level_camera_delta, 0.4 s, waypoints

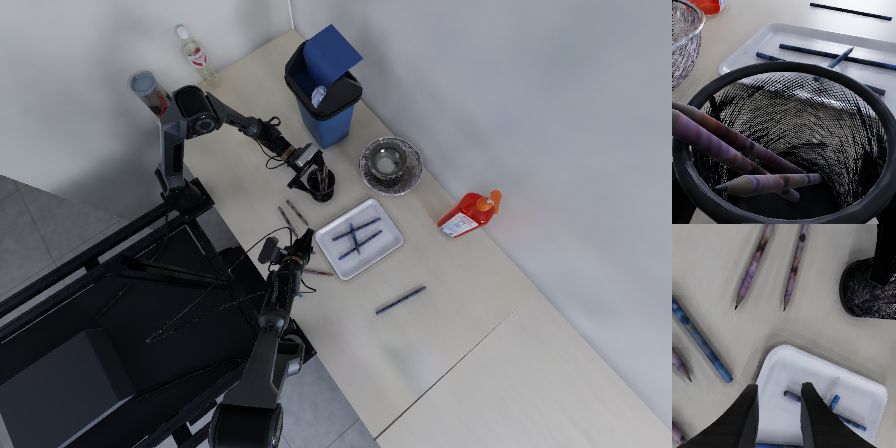R -97 789 148, 9 83 55, 46 -52 72, 25. L -56 844 372, 72 41 -56, -61 0 -79, 86. Camera 911, 0 97 26, 100 0 0

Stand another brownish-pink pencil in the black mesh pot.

R478554442445465495501 L500500500500500500484
